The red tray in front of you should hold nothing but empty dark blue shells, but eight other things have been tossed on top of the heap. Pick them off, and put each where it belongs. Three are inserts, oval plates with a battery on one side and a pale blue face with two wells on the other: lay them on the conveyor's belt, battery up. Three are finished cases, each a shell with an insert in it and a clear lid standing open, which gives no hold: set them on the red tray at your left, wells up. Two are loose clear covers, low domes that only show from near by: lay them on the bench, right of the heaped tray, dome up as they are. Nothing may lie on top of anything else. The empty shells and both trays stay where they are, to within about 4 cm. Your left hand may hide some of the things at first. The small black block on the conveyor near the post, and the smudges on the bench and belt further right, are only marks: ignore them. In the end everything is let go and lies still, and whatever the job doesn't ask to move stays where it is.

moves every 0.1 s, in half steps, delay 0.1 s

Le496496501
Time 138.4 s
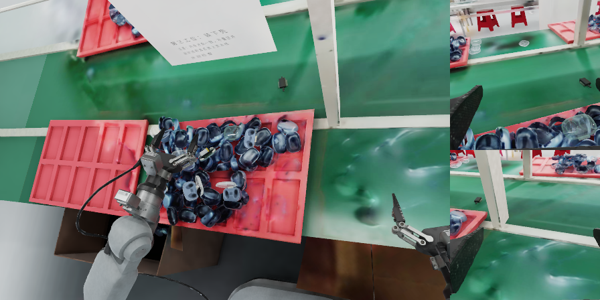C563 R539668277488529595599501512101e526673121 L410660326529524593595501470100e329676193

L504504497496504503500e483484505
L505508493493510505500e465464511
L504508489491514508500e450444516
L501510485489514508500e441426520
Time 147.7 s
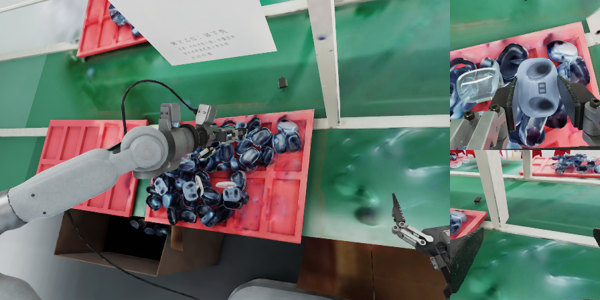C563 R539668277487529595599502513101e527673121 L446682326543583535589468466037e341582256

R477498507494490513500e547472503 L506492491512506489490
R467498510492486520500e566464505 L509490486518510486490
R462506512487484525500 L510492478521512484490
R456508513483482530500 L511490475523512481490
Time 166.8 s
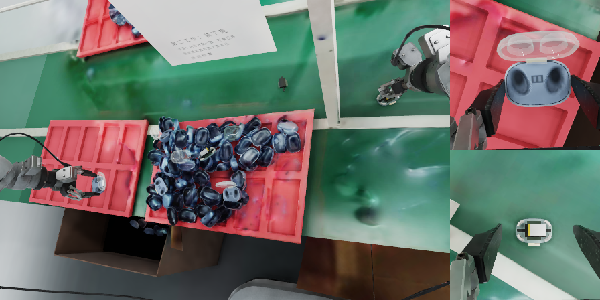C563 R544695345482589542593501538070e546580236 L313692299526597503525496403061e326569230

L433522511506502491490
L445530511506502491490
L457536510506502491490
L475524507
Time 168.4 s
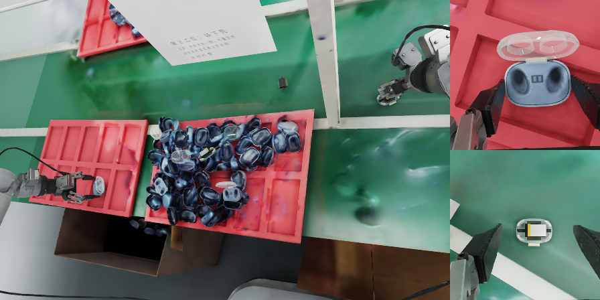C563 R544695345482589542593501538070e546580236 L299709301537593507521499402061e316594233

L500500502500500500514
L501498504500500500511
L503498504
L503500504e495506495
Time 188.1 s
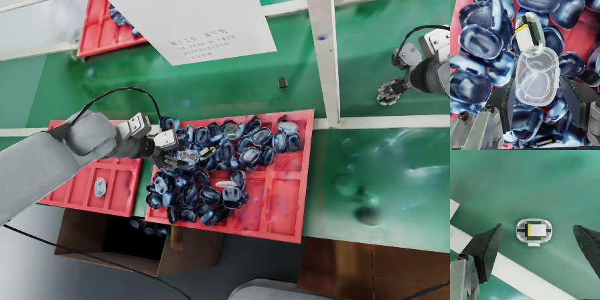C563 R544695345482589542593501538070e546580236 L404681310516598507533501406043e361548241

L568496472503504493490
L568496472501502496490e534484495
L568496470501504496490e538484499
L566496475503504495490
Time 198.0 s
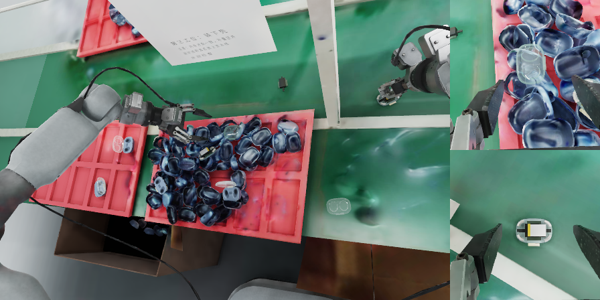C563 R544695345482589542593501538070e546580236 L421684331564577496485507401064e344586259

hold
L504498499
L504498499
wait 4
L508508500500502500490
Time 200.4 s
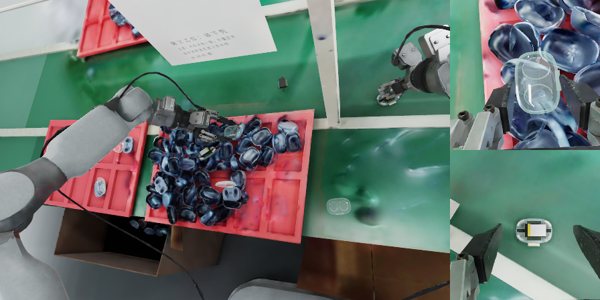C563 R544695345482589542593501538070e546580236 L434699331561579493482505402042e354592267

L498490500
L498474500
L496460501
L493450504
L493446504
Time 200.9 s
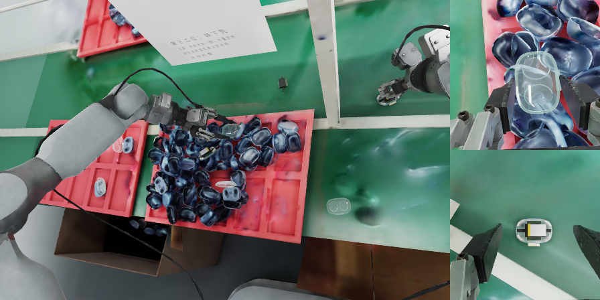C563 R544695345482589542593501538070e546580236 L433693331561579492482505402042e353590266

L494460503
L494474503
L494490501e504488497
L496496501e504492499
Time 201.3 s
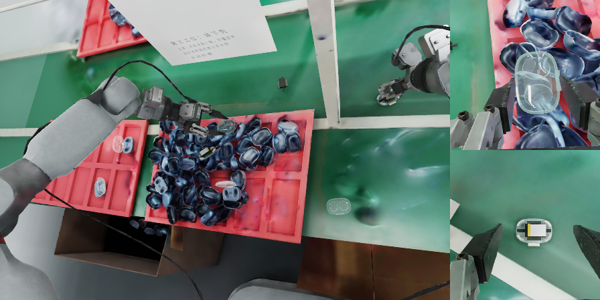C563 R544695345482589542593501538070e546580236 L433685331562578493482505402042e352586264

L494502501
L496502501
L496502501
L496502501
L496502501
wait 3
L506498497
L511496494
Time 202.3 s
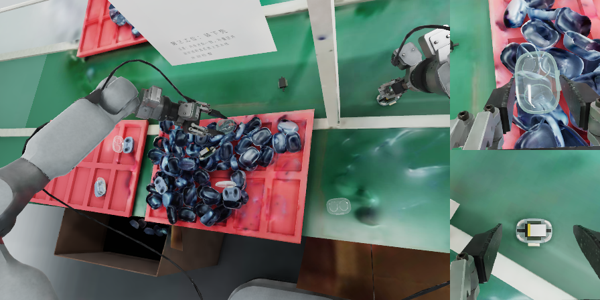C563 R544695345482589542593501538070e546580236 L433686331562578493482505402043e353585264

L526492487500502502490
L541490480
L556490473499504504490
L563492467
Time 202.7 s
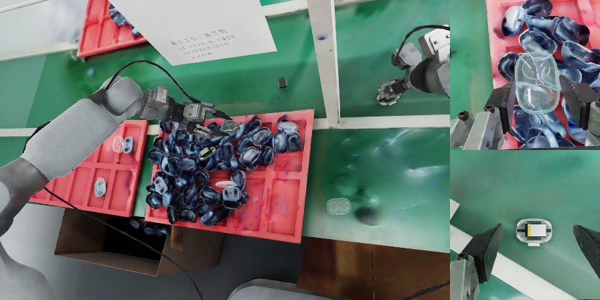C563 R544695345482589542593501538070e546580236 L438685329560580493482505402043e354583264

L569492468500504502490
L565496467501504504490
L567498466
L568496464498504502490
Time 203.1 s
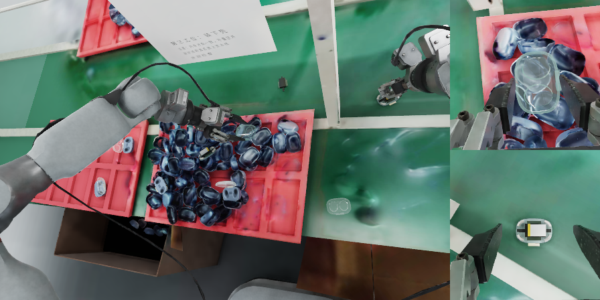C563 R544695345482589542593501538070e546580236 L450684323557582492480504402043e360579265

L566498465499506504490e544482508
L567496468
L563498467501504504490
L561500468
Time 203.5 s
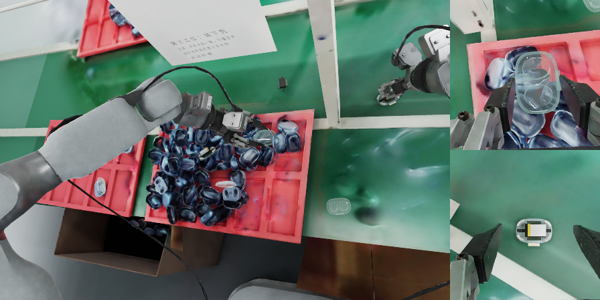C563 R544695345482589542593501538070e546580236 L463684317555583490478503403043e368576266

L569498466498504502490
L567498466499504504490
L567500466
L567500466501504504490
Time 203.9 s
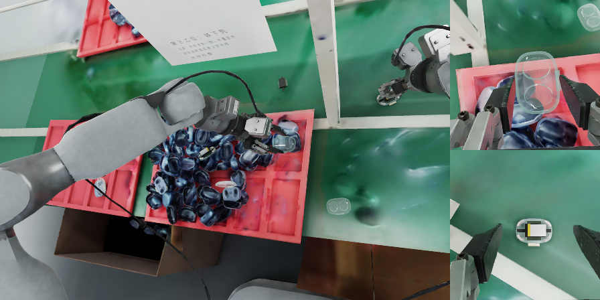C563 R544695345482589542593501538070e546580236 L476684311552585489476502403043e376575268

L563510467499504504490
L561516470498504502490e531524514
L554528475498504502490e526536517
L554536475500502502490
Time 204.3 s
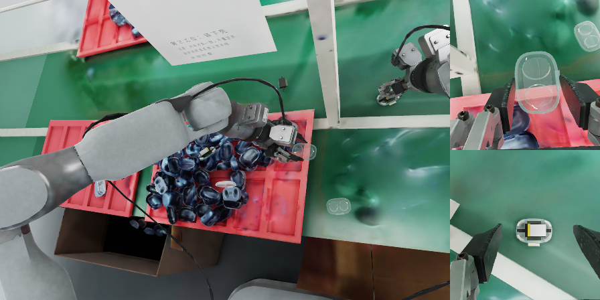C563 R544695345482589542593501538070e546580236 L487687305549586488474501404043e385577270

L554542473500502502490
L551544472498504502490
L548546476499504504490e530554519
L549544478e524560518
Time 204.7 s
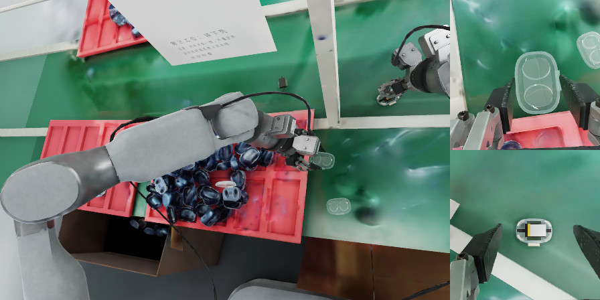C563 R544695345482589542593501538070e546580236 L497696300546588487471501404043e393583272

L545544479498502500490
L531546484
L519532492e506546509
L507530496498500502490e494548511
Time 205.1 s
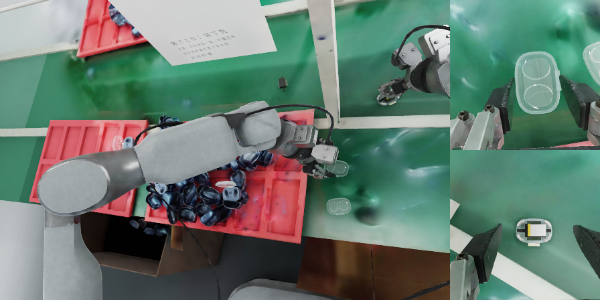C563 R544695345482589542593501538070e546580236 L504705296544589486470500405043e398593275

L509526496
L508524498
L506522499
L504512499e491530506
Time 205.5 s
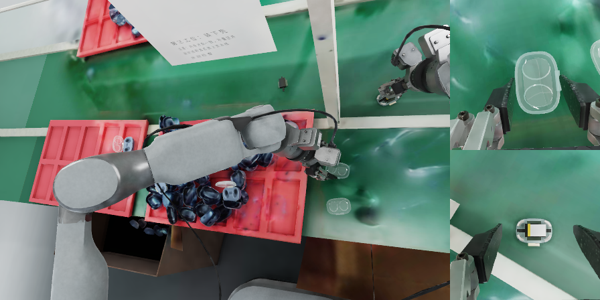C563 R544695345482589542593501538070e546580236 L505710296544589486470499405043e397600276

L500512500e487532505
L506508497
L504512499
L502514502
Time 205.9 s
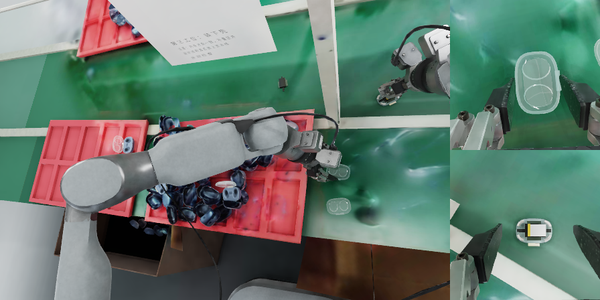C563 R544695345482589542593501538070e546580236 L505713296543589486470499405043e396604277

L502508500e492524502
L502506498e490526502
L506502497
L502502500500500500516
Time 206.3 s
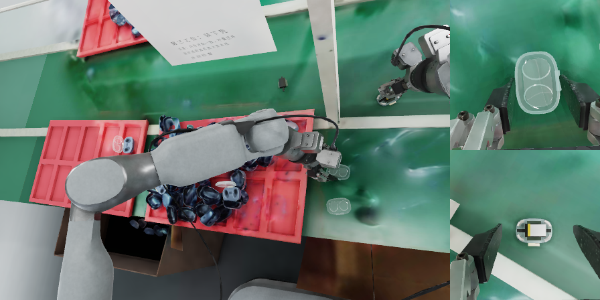C563 R544695345482589542593501538070e546580236 L505715296543589486470500405043e395607277

L500498500500500500516
L502498500500500500512
Le496512501
Le494512501
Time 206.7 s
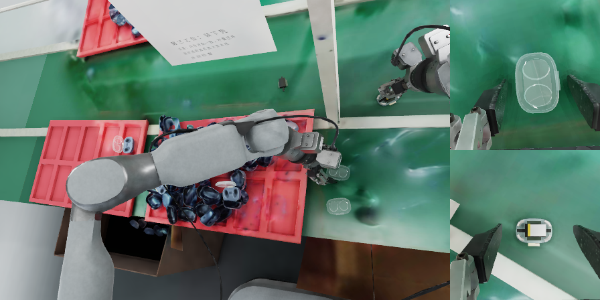C563 R544695345482589542593501538070e546580236 L505715296543589486470500405057e395608277

L504498497
hold
hold
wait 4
L498492500500500500517
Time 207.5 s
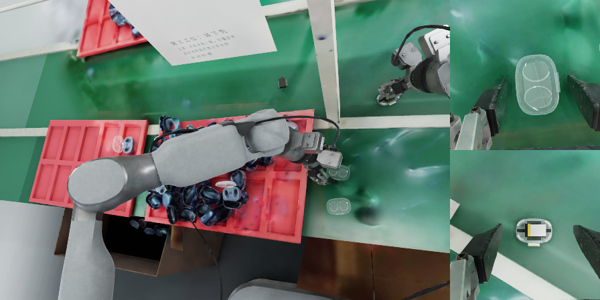C563 R544695345482589542593501538070e546580236 L505715296543589486470500405057e395609277

L498486500500500500517
L498466500502504500512
L498448500504508499500
L488436502508514498500
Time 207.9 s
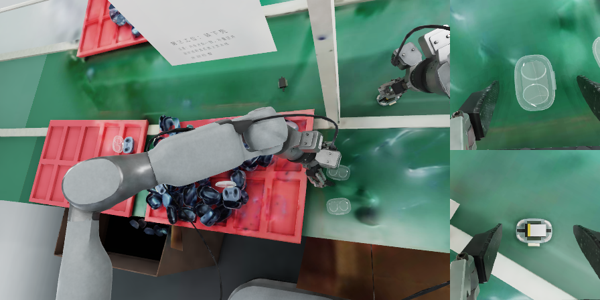C563 R544695345482589542593501538070e546580236 L504711296543589485468500405073e393606277

L480432500510520500500
L467438496512522500500
L458446494512524500500
L447454490512526500500
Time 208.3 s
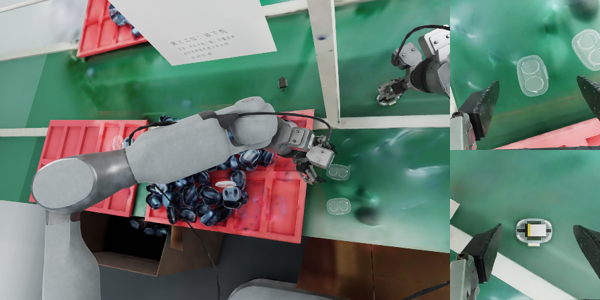C563 R544695345482589542593501538070e546580236 L500698295541590486455507411073e389596276

L445456490512526500500e449466490
L443458489511524502500e449470488
L451456489510524500500
L449462488512524498500
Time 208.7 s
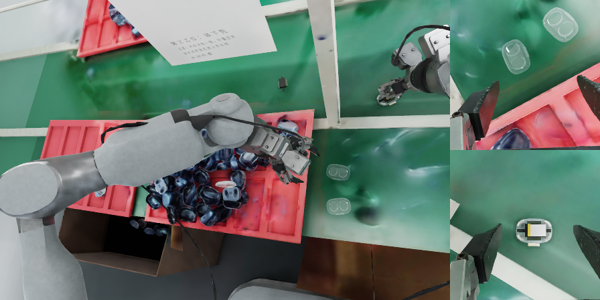C563 R544695345482589542593501538070e546580236 L486688293538591486437515424073e378588273

L443470489512524500500
L434484486511524502500
L436490486512524500500
L432496487512524500500
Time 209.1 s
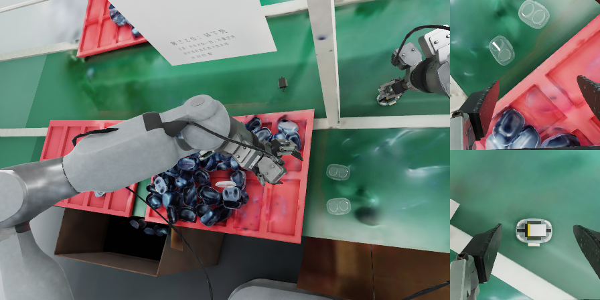C563 R544695345482589542593501538070e546580236 L476684292537592488426521436073e369583269

L432496485510524500500
L432496485510524500500
L432496485510524500500e455474470
L432496485510524500500e457472468
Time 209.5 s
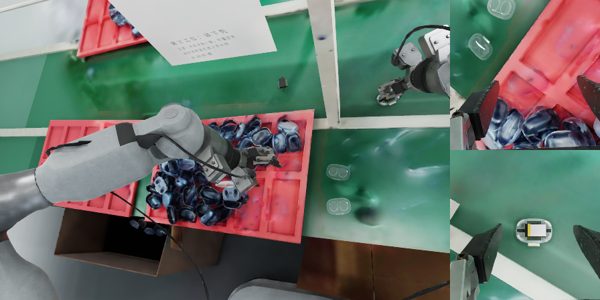C563 R544695345482589542593501538070e546580236 L462683289535593489416526452073e358580264

L430496487513522502500
L430498487510522500500
L431496483510524500500
L432498485510524500500
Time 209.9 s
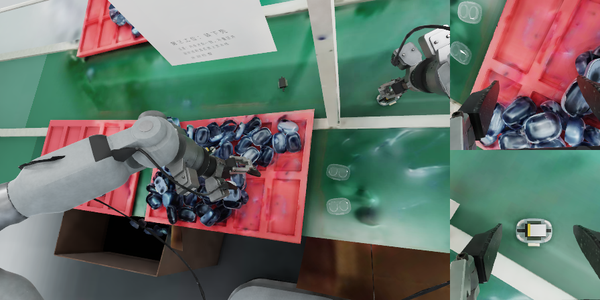C563 R544695345482589542593501538070e546580236 L447682287533594491409529470073e348577258

L436498484510524500500
L462500491506512499500
L467502490504510499500
L461504489506516501500e475498476
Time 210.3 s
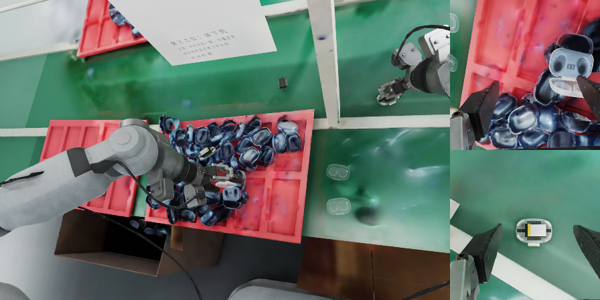C563 R544695345482589542593501538070e546580236 L436682286532594493406531485073e338578251

L462502491506514499500e473500475
L478500492504508499500
L482502493502506500500
L482504493502508500500
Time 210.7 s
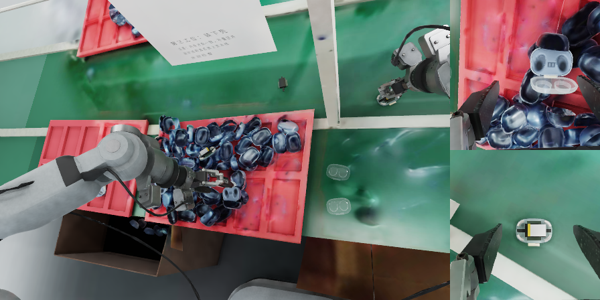C563 R544695345482589542593501538070e546580236 L429682284532595494405531494073e334578247

L481504496502506500500
L485504495502506500500
L487504494502506500500
L491502494
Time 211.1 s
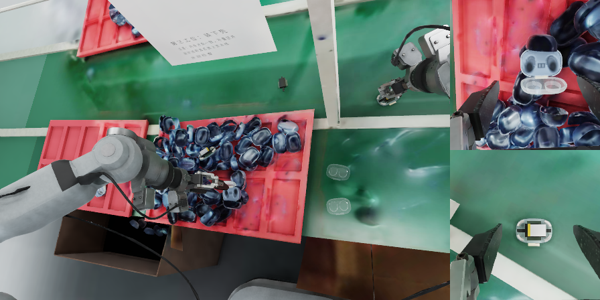C563 R544695345482589542593501538070e546580236 L426683284531595495405531500073e331580245

L491502496502504500500
L487504496
L491504496500502500500
L497502496
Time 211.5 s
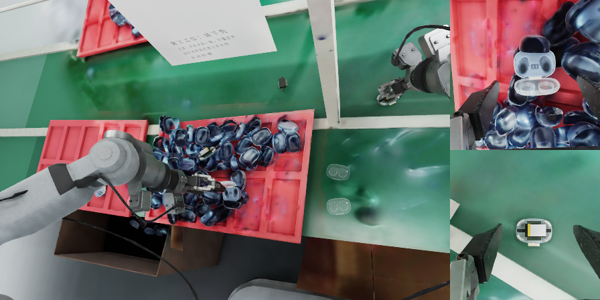C563 R544695345482589542593501538070e546580236 L424684284531595495405531502073e329581244

Le496508499
Le496508499
hold
hold
